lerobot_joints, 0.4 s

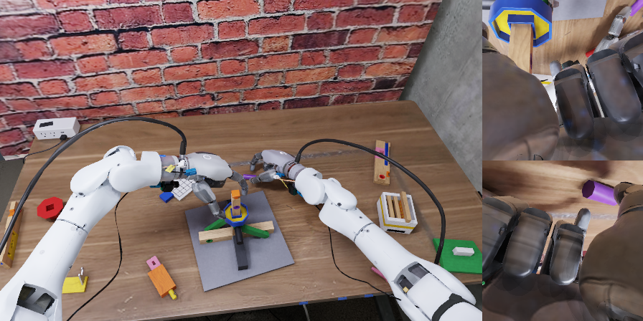R joints -29 -21 -35 -68 -31 -4 10, 690 -71 22, 13 48 -87, -97 26 0, 32, tips -58 -145 231, -56 -185 231, -26 -147 132, -5 -150 127, 11 -158 120. L joints 17 40 41 -82 18 -43 -41, 504 25 160, -18 -17 -97, 71 -70 -1, 73, tips -84 127 218, -83 213 217, -34 149 119, -14 153 120, 4 157 115. Camera 41 66 873, 64 -10 -76, -15 -99 0
{"right_j1.pos": -28.7, "right_j2.pos": -21.4, "right_j3.pos": -34.9, "right_j4.pos": -68.5, "right_j5.pos": -30.9, "right_j6.pos": -4.4, "right_j7.pos": 10.2, "right_grip.pos": 34, "right_thumb_x.pos": -58.3, "right_thumb_y.pos": -144.8, "right_thumb_z.pos": 230.7, "right_index_x.pos": -55.6, "right_index_y.pos": -185.4, "right_index_z.pos": 231.1, "right_middle_x.pos": -26.2, "right_middle_y.pos": -147.2, "right_middle_z.pos": 132.5, "right_ring_x.pos": -5.1, "right_ring_y.pos": -150.0, "right_ring_z.pos": 127.0, "right_little_x.pos": 11.4, "right_little_y.pos": -158.2, "right_little_z.pos": 120.4, "left_j1.pos": 16.6, "left_j2.pos": 39.8, "left_j3.pos": 40.8, "left_j4.pos": -81.5, "left_j5.pos": 17.7, "left_j6.pos": -43.0, "left_j7.pos": -41.0, "left_grip.pos": 78, "left_thumb_x.pos": -83.7, "left_thumb_y.pos": 126.8, "left_thumb_z.pos": 217.7, "left_index_x.pos": -83.4, "left_index_y.pos": 213.4, "left_index_z.pos": 217.4, "left_middle_x.pos": -33.8, "left_middle_y.pos": 149.3, "left_middle_z.pos": 119.4, "left_ring_x.pos": -14.3, "left_ring_y.pos": 153.1, "left_ring_z.pos": 119.5, "left_little_x.pos": 3.8, "left_little_y.pos": 157.1, "left_little_z.pos": 114.7}

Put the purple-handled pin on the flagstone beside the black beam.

{"right_j1.pos": -27.3, "right_j2.pos": -19.7, "right_j3.pos": -36.1, "right_j4.pos": -64.1, "right_j5.pos": -31.4, "right_j6.pos": -2.6, "right_j7.pos": 8.6, "right_grip.pos": 27, "right_thumb_x.pos": -57.5, "right_thumb_y.pos": -146.2, "right_thumb_z.pos": 230.3, "right_index_x.pos": -55.0, "right_index_y.pos": -183.7, "right_index_z.pos": 230.7, "right_middle_x.pos": -26.2, "right_middle_y.pos": -147.2, "right_middle_z.pos": 132.4, "right_ring_x.pos": -5.1, "right_ring_y.pos": -149.9, "right_ring_z.pos": 127.1, "right_little_x.pos": 11.4, "right_little_y.pos": -158.2, "right_little_z.pos": 120.4, "left_j1.pos": 16.6, "left_j2.pos": 39.8, "left_j3.pos": 40.8, "left_j4.pos": -81.5, "left_j5.pos": 17.7, "left_j6.pos": -43.0, "left_j7.pos": -41.0, "left_grip.pos": 81, "left_thumb_x.pos": -83.7, "left_thumb_y.pos": 126.8, "left_thumb_z.pos": 217.7, "left_index_x.pos": -83.3, "left_index_y.pos": 213.2, "left_index_z.pos": 217.4, "left_middle_x.pos": -33.8, "left_middle_y.pos": 149.2, "left_middle_z.pos": 119.5, "left_ring_x.pos": -14.3, "left_ring_y.pos": 153.1, "left_ring_z.pos": 119.5, "left_little_x.pos": 3.8, "left_little_y.pos": 157.2, "left_little_z.pos": 114.6}
